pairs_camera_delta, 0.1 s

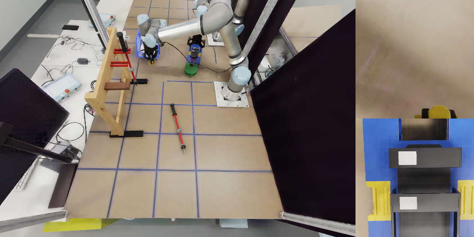R 153 -601 1240, -4 47 88, 97 22 -7, 87. L -212 -470 1165, 6 59 80, -85 45 -27, 16. Camera 914, 3 -47 -88

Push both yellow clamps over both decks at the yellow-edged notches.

R: position x=+0 y=+0 z=+0 grip=+1 | L: position x=+1 y=-1 z=-2 rotation rx=-1.1 ry=+0.2 rz=-0.4 grip=-16
